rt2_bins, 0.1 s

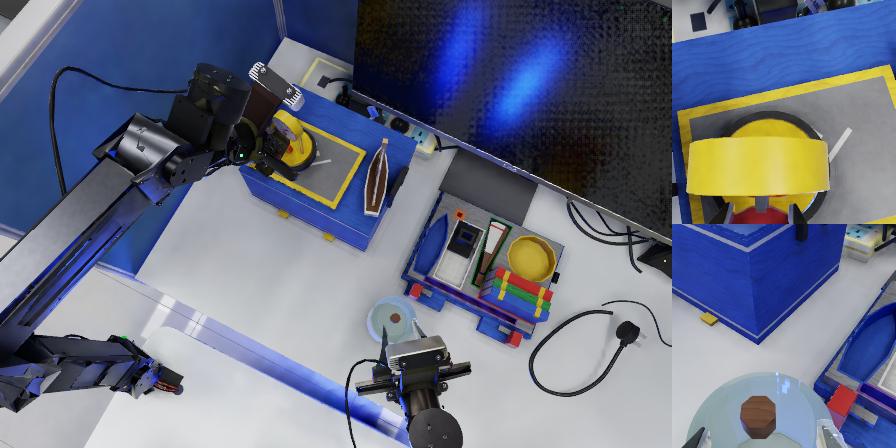R 243 -66 124, 75 53 -40, 58 -82 -1, 41. L 417 223 223, 59 -16 -79, -27 -96 0, 21. Camera 176 10 828, 25 12 -96, 42 -91 0

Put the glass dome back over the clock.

0 130 130 127 128 128 127 131 128 128 128 128 128 128 223
